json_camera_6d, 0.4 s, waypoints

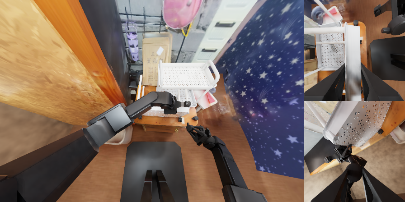R 231 167 513, -84 -52 15, -42 79 44, 31. L 139 51 547, 44 33 83, -9 94 -33, 34. Base. Camera 721, 0 -50 -87
{"right": {"position": [0.231, 0.167, 0.513], "rotation": [0.349, -0.309, 0.885, -0.419, 0.793, 0.442], "gripper": 0.031}, "left": {"position": [0.139, 0.051, 0.547], "rotation": [0.892, -0.070, -0.447, -0.090, 0.941, -0.326], "gripper": 0.034}, "base": [0.000, 0.000, 0.000]}

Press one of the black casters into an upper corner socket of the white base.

{"right": {"position": [0.231, 0.164, 0.516], "rotation": [0.348, -0.308, 0.886, -0.425, 0.790, 0.442], "gripper": 0.000}, "left": {"position": [0.139, 0.051, 0.547], "rotation": [0.892, -0.071, -0.447, -0.089, 0.941, -0.327], "gripper": 0.000}, "base": [0.000, 0.000, 0.000]}
